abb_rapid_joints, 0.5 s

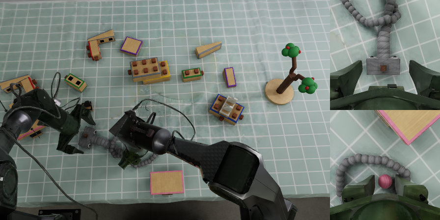R joints 61 120 -87 0 61 11, 205 59 20, 0 0 -100, -75 66 0, 35. L joints 0 97 -52 -24 59 -57, 257 226 38, -11 -33 -94, -95 32 0, 89. Camera 3 -12 856, 38 -1 -93, -3 -100 0
T_ROB_R: MoveAbsJ [60.6,119.7,-86.6,0.3,60.8,11.3], vmax, fine, tool0;
T_ROB_R: g_MoveTo 35.1;
T_ROB_L: MoveAbsJ [0.0,97.0,-52.4,-23.5,59.4,-57.1], vmax, fine, tool0;
T_ROB_L: g_MoveTo 88.6;

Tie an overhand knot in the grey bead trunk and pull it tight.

T_ROB_R: MoveAbsJ [60.5,120.3,-85.2,0.6,59.0,11.0], vmax, fine, tool0;
T_ROB_R: g_MoveTo 34.9;
T_ROB_L: MoveAbsJ [-0.6,99.5,-50.6,-25.5,54.9,-55.6], vmax, fine, tool0;
T_ROB_L: g_MoveTo 89.3;
